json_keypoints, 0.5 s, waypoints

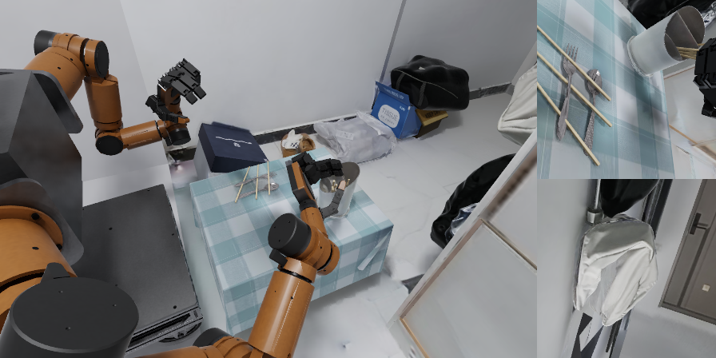R 680 -195 204, 97 -18 18, -9 -90 -43, 25, tips -95 -80 143, -88 -103 145, -63 -119 143, -37 -90 42, -19 -109 34. L 340 167 305, 29 -82 -50, 59 -26 77, 84, tips -95 67 155, -127 154 153, -103 174 151, -37 90 43, -19 109 35. Camera 223 -673 794, 30 65 -70, 91 -42 0
{"right": {"points": [563.6, -173.3, 182.4, 681.6, -174.7, 214.0, 677.7, -215.3, 194.5], "thumb": [-95.5, -80.3, 142.5], "index": [-87.8, -103.3, 145.2], "middle": [-63.1, -119.0, 143.1], "ring": [-37.2, -90.2, 42.2], "little": [-19.0, -108.9, 34.4]}, "left": {"points": [305.7, 265.3, 365.6, 371.0, 153.7, 345.4, 309.6, 181.0, 265.5], "thumb": [-95.4, 67.0, 154.9], "index": [-126.9, 153.9, 152.5], "middle": [-103.0, 174.4, 150.7], "ring": [-36.6, 90.4, 42.9], "little": [-18.8, 109.4, 34.7]}}

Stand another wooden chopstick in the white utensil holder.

{"right": {"points": [558.3, -183.0, 201.7, 676.2, -184.8, 233.1, 672.4, -224.6, 214.0], "index": [-88.2, -103.8, 145.4], "ring": [-37.1, -90.2, 42.3], "little": [-19.1, -109.2, 34.7]}, "left": {"points": [305.6, 265.2, 365.5, 370.8, 153.6, 345.3, 309.7, 180.8, 265.7], "thumb": [-94.7, 67.8, 154.2], "index": [-127.2, 154.2, 152.4], "middle": [-103.6, 175.0, 150.5], "ring": [-36.6, 90.4, 43.0], "little": [-18.8, 109.4, 34.8]}}
